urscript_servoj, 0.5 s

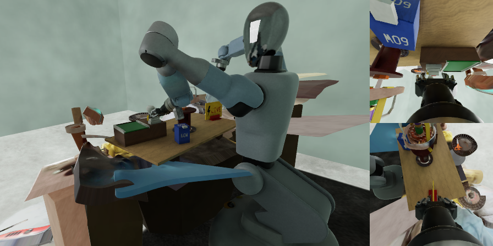R joints -85 -62 23 73 83 4 -74, 504 -382 815, 7 25 -96, 97 -25 0, 25. L joints -80 -43 119 -129 52 13 42, 554 160 746, 86 -14 -50, 17 99 0, 68. Camera -327 901 1052, 63 -72 -29, -75 -66 -1
servoj([-1.4913, -1.0777, 0.4072, 1.2710, 1.4545, 0.0773, -1.2908]) # right
rq_move(193) # right
servoj([-1.4042, -0.7495, 2.0685, -2.2531, 0.9129, 0.2262, 0.7331]) # left
rq_move(87) # left

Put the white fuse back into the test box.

rq_move(194) # right
servoj([-1.6309, -0.5896, 2.0839, -2.4148, 0.8588, 0.0749, 0.8043]) # left
